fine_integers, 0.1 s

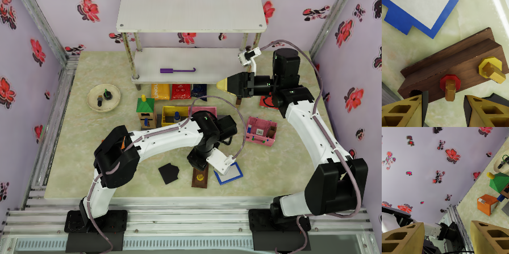R 311 -96 346, 9 99 -10, 56 -13 -82, 40. L 188 -52 86, 1 -2 -100, -83 56 -2, 34. Camera -166 -4 952, 49 -1 -87, -1 -100 0
31092,-9623,34582,-16431,-4353,-5250,3985,18820,-5235,8583,-14748,27717,-430,3402

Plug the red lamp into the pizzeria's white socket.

31093,-9623,34581,-16431,-4353,-5250,3963,18639,-4808,6806,-14385,27842,-15,3364
